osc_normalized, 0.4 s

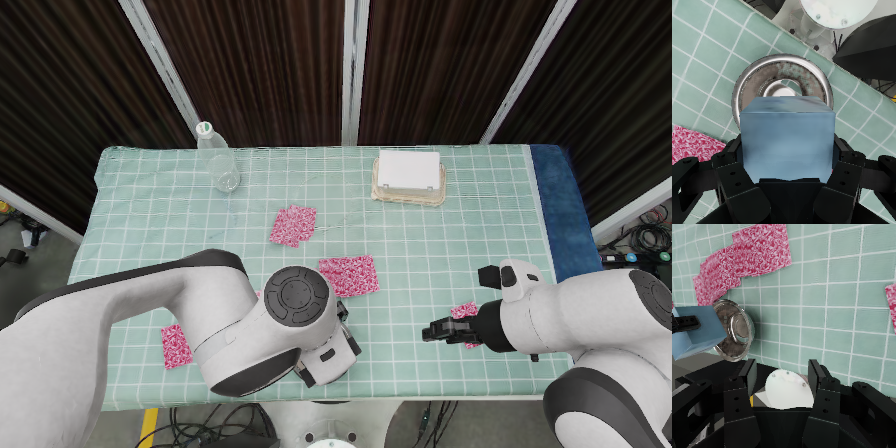R 334 -157 175, -6 50 -86, 9 -86 -51, 47. L 312 67 133, 0 0 -100, -64 77 0, 67. Camera 214 13 892, 39 5 -92, 12 -99 0

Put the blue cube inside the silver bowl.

[0.000, 0.000, 0.000, 0.000, 0.000, 0.000, -0.11, -0.056, -0.050, -0.020, 0.000, 0.000, 0.000, 0.01]
